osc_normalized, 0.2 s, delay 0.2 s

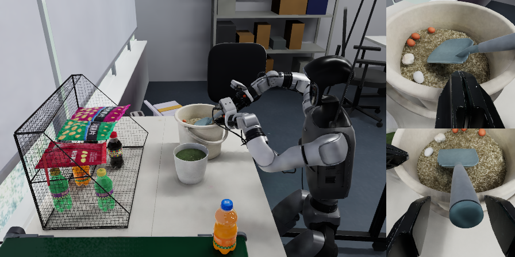R 305 -267 193, 77 30 -57, 32 -94 -7, 55. L 350 -171 185, 60 -71 -38, -76 -65 1, 0. Camera 307 948 746, 11 -88 -47, -99 -12 0

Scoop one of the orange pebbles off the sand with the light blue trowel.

[0.001, 0.000, 0.002, -0.001, -0.002, -0.005, 1.00, 0.001, 0.002, 0.002, 0.005, -0.001, 0.001, 1.00]
